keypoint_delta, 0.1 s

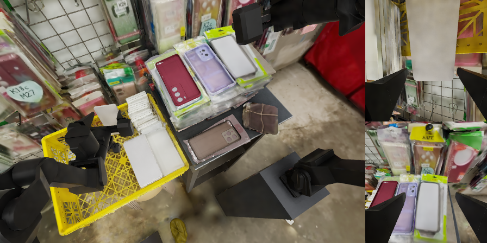R 157 267 392, -36 63 68, 88 -1 47, 86. L -259 543 303, -10 29 95, -100 -1 -10, 85. Camera 752, 0 89 45, 100 0 0

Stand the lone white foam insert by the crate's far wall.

R500500500500500500501500500 L500500500496499500504499500
